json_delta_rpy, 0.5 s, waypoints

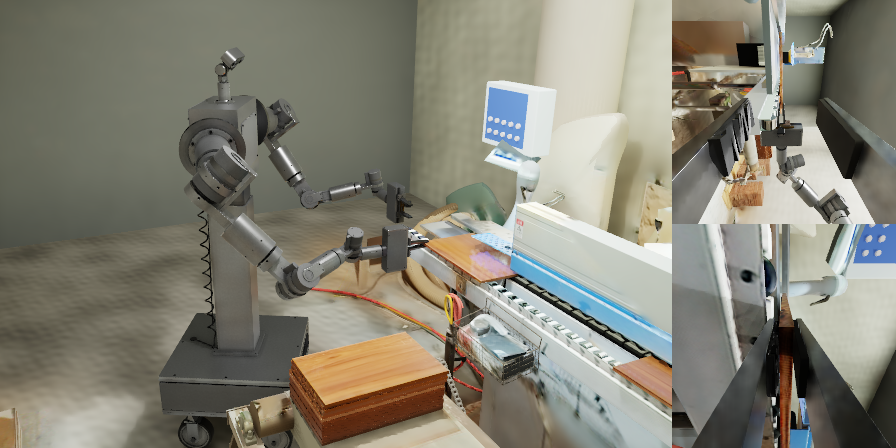R 741 -86 224, 89 45 0, 0 0 100, 9. L 699 263 233, 45 -89 1, 0 1 100, 47. Base. Camera 562 -2179 1057, -7 94 -34, 100 7 0

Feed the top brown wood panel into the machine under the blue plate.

{"right": {"position": {"x": 14.8, "y": -29.4, "z": -2.6}, "rotation": {"roll": -0.2, "pitch": -0.1, "yaw": 0.0}, "grip": 0.00}, "left": {"position": {"x": 0.0, "y": -0.1, "z": -0.1}}, "base": {"forward": -0.2, "left": -0.1, "turn_left": 0.0}}
